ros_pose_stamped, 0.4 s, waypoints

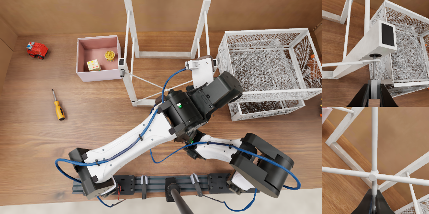R 334 -5 178, 99 14 -8, 16 -69 70, 4. L 290 -116 341, 69 -38 -61, -4 -87 49, 12. Camera 19 47 893, 33 -1 -94, -2 -100 0
right_pose: {position: {x: 0.3344, y: -0.0050, z: 0.1776}, orientation: {x: 0.658, y: 0.329, z: 0.643, w: 0.212}}
right_gripper: {position: 0.0041}
left_pose: {position: {x: 0.2897, y: -0.1162, z: 0.3414}, orientation: {x: 0.895, y: 0.078, z: 0.366, w: 0.244}}
left_gripper: {position: 0.0122}

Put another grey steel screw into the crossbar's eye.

right_pose: {position: {x: 0.3347, y: -0.0055, z: 0.1784}, orientation: {x: 0.657, y: 0.332, z: 0.642, w: 0.215}}
right_gripper: {position: 0.0000}
left_pose: {position: {x: 0.2926, y: -0.1161, z: 0.3427}, orientation: {x: 0.894, y: 0.086, z: 0.370, w: 0.238}}
left_gripper: {position: 0.0000}
